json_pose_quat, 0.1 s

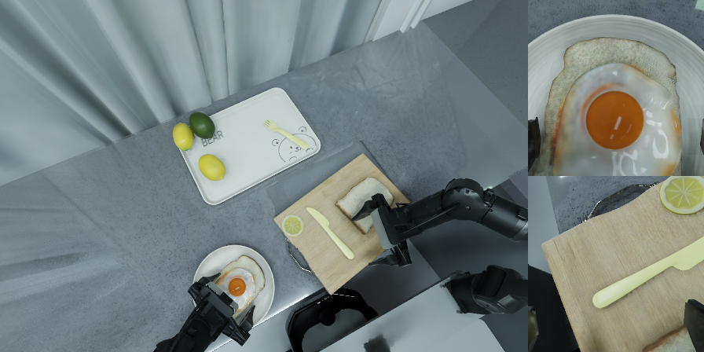R 233 -54 101, 3 58 -81, 96 -24 -13, 98. L 261 268 56, 27 -55 -79, -91 -41 -3, 99. Camera 251 194 763, 32 -15 -94, -44 -90 0
{"right": {"position": [0.233, -0.054, 0.101], "rotation": [0.235, -0.761, -0.572, -0.198], "gripper": 0.098}, "left": {"position": [0.261, 0.268, 0.056], "rotation": [0.166, 0.791, -0.519, 0.279], "gripper": 0.099}}

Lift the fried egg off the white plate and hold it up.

{"right": {"position": [0.232, -0.044, 0.125], "rotation": [0.289, -0.708, -0.586, -0.269], "gripper": 0.099}, "left": {"rotation": [0.167, 0.791, -0.519, 0.279]}}
